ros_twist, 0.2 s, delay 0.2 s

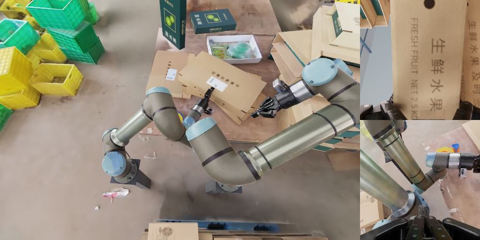R 217 -347 733, -11 56 -82, 93 -24 -29, 0. L 538 -204 473, 87 -49 -3, -2 2 -100, 75. Camera -170 -31 1363, 47 3 -88, 7 -100 0

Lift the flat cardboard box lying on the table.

right_twist: {linear: {x: 0.000, y: 0.000, z: 0.000}, angular: {x: 0.00, y: 0.00, z: 0.00}}
right_gripper: {position: 0.000}
left_twist: {linear: {x: 0.009, y: -0.009, z: 0.057}, angular: {x: 0.13, y: 0.19, z: 0.00}}
left_gripper: {position: 0.034}
